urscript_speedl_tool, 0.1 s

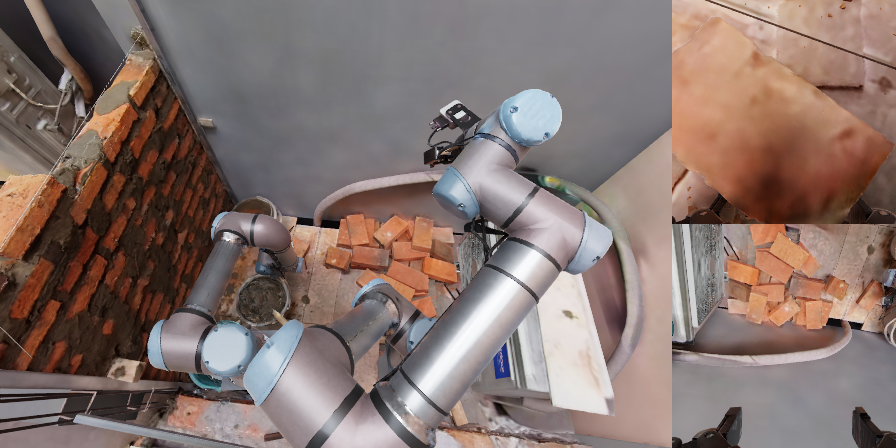R 262 571 486, 0 87 50, -100 1 -3, 88. L -291 1608 664, 17 98 4, 23 0 -97, 88. Camera 1615, -1 87 49, 100 1 0

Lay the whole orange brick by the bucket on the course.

speedl(in_tool([0.000, 0.000, 0.000, 0.00, 0.00, 0.00]), a=5) # right
rq_move(0) # right
speedl(in_tool([0.052, -0.009, 0.009, 0.03, 0.00, -0.17]), a=5) # left
rq_move(0) # left
